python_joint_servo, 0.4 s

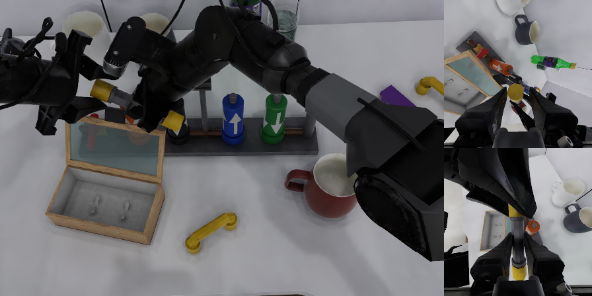R joints 43 128 -114 31 53 -50, 366 130 181, 8 64 -77, 98 -19 -5, 21. L joints -6 87 -59 -45 38 -26, 376 178 205, 48 -49 -73, 58 -45 68, 41. Camera -23 -13 719, 50 3 -86, 2 -100 -2
right.servo_j([0.745, 2.242, -1.984, 0.547, 0.920, -0.877])
right.gripper.move(0.021)
left.servo_j([-0.108, 1.523, -1.032, -0.785, 0.663, -0.447])
left.gripper.move(0.041)

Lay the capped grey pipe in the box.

right.gripper.move(0.007)
left.servo_j([-0.020, 1.389, -1.029, -0.685, 0.807, -0.462])
left.gripper.move(0.043)
